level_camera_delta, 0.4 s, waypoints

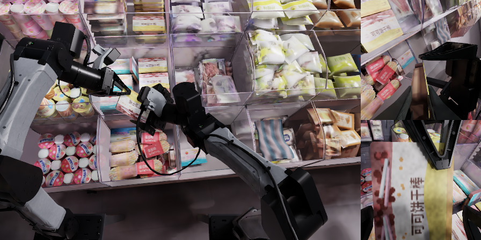R -85 580 287, -86 37 34, 30 -16 94, 98. L -129 541 318, 74 67 6, 66 -70 -29, 18. Camera 971, 6 92 39, 100 -7 0

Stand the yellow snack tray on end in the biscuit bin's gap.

R516493492499500499501 L500499503502499503486
